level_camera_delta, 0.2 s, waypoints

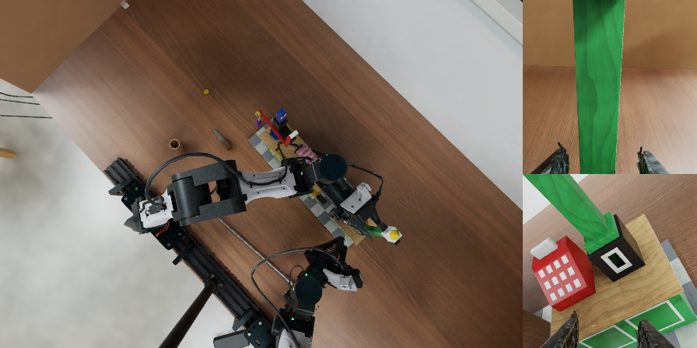R 197 811 -95, 67 34 66, 42 55 -72, 29. L 248 723 -47, 66 1 -76, -75 -2 -66, 34. Camera 911, -1 99 11, 100 1 0

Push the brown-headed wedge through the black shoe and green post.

R500500500500500500501 L474466535502498493501
